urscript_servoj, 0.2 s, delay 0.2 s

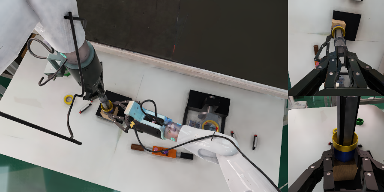R joints 68 -74 -74 44 -32 -42 -23, 455 179 121, 23 91 -35, 97 -23 2, 35. L joints -135 77 110 -40 64 96 158, 455 188 274, 2 -2 -100, 100 1 2, 11. Camera 232 5 931, 34 7 -94, 20 -98 0
servoj([1.1815, -1.2972, -1.2933, 0.7623, -0.5600, -0.7248, -0.3993]) # right
rq_move(161) # right
servoj([-2.3499, 1.3377, 1.9232, -0.7017, 1.1126, 1.6748, 2.7567]) # left
rq_move(225) # left

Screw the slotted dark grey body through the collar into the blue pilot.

rq_move(255) # right
servoj([-2.3508, 1.3477, 1.9382, -0.6857, 1.1014, 1.6761, 2.8080]) # left
rq_move(255) # left
